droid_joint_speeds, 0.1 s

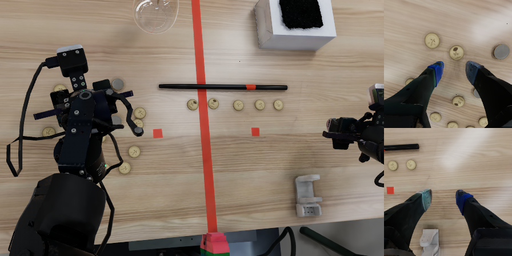R joints -5 44 -15 91 45 -16 -44, 287 -262 90, 49 -3 -87, -7 -100 0, 33. L joints -29 -27 39 50 -52 21 38, 357 247 27, 39 11 -91, 26 -97 -1, 33. Camera 151 201 701, 20 -24 -95, -6 -97 23

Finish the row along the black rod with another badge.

[0.00, 0.00, 0.00, 0.00, 0.00, 0.00, 0.00, 0.64, -0.19, 0.22, 0.01, -0.60, 0.03, -0.23, -0.19, 0.63]
